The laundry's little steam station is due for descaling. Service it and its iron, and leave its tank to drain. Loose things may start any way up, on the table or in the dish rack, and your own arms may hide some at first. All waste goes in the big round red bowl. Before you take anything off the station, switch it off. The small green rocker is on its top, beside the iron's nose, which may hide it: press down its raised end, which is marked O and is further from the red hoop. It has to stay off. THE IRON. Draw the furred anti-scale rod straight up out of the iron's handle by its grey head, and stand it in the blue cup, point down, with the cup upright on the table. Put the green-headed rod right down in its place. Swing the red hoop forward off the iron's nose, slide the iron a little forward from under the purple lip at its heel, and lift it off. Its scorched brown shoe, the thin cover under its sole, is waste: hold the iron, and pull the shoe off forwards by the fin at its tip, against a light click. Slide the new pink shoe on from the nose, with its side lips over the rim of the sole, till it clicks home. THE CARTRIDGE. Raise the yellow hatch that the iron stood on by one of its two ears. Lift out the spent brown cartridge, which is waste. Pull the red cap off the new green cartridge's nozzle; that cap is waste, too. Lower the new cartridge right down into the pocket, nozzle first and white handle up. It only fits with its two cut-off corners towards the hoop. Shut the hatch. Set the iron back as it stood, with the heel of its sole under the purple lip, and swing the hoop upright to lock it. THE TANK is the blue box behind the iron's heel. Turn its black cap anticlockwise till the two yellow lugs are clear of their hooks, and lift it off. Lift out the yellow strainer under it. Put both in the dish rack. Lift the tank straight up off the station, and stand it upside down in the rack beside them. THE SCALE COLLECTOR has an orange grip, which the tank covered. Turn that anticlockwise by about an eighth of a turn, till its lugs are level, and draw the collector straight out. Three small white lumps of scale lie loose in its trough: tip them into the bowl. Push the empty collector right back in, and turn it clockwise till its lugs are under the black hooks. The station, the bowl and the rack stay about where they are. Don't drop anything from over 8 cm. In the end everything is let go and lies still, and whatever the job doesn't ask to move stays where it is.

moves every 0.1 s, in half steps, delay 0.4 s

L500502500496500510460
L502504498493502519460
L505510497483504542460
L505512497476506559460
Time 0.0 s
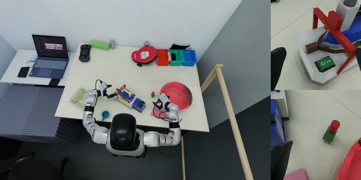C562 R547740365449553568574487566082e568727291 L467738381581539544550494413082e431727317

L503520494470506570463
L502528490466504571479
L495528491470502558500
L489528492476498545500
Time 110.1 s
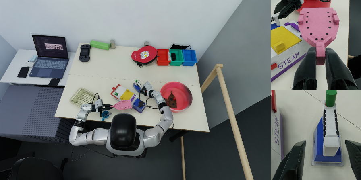C562 R520751393440550563573501568048e558717320 L468731344595525519520499402009e417723290

R507486509
R505488509
R503492507
R502496502
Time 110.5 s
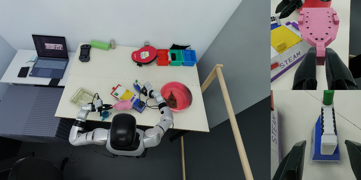C562 R520752393441550564573500568048e558717320 L468732344595525519520500402009e417723290

hold
hold
hold
hold
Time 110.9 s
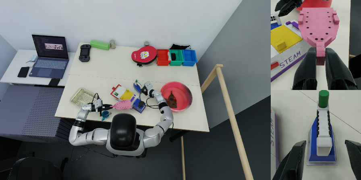C562 R521751394442549565574499567048e558717320 L468732344595525520520500402009e417723290

R491506507
R484516513498502502500
R476526522
R475532526
R480532525
R486528522
R500520514497502495460
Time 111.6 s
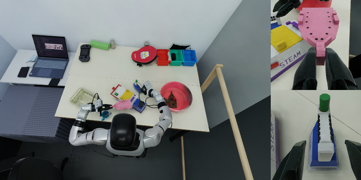C562 R519751396441548565575501566048e555717322 L468732344595526520520500402009e417723290

R499516504497500495460
R502510498499500496474
R499508496499498496489
R499508496499498496489
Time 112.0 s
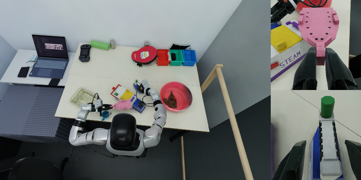C562 R515755401441548566575502566041e548718326 L468732344595526520520500402009e417723290

R499510496499498496489
R499508496
R499508496
R499508496
